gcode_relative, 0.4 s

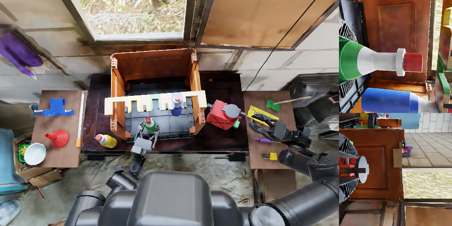R 361 -381 205, 42 90 7, 91 -43 0, 33. L 366 96 135, 96 -28 -10, -28 -96 0, 54. Camera 150 -1 1049, 28 1 -96, 0 -100 -1

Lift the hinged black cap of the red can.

T1 G91 G1 X0.0 Y0.0 Z0.0 A0.0 B0.0 C0.0 S33.7
T2 G91 G1 X-10.7 Y-35.9 Z56.5 A0.2 B-0.7 C-9.8 S12.6
